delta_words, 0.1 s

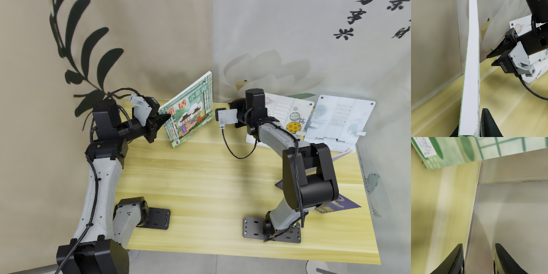R 114 782 459, -37 66 65, -14 -74 66, 26. L -114 631 341, 74 34 58, 64 -9 -76, 8. Camera 863, 2 92 39, 100 -2 0

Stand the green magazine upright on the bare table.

R left 36 down 4 away 18 tipaway 2 ccw 16 tipleft 5 close 1 L right 2 up 1 near 2 tipright 1 close 8
